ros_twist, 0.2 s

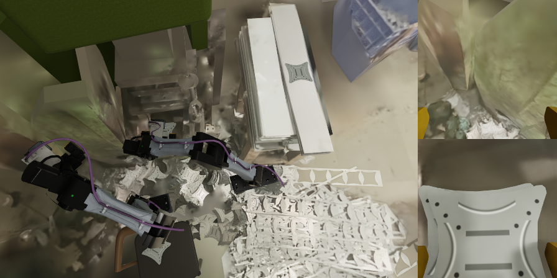R 299 111 765, 65 -24 -72, -35 -94 -1, 93. L 211 433 1016, 73 45 -50, 52 -85 -1, 93. Camera -92 -11 1748, 30 -8 -95, -26 -97 0

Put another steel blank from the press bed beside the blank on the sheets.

right_twist: {linear: {x: -0.001, y: -0.001, z: -0.020}, angular: {x: -0.04, y: 0.00, z: 0.00}}
right_gripper: {position: 0.093}
left_twist: {linear: {x: 0.000, y: 0.000, z: 0.000}, angular: {x: 0.00, y: 0.00, z: 0.00}}
left_gripper: {position: 0.093}
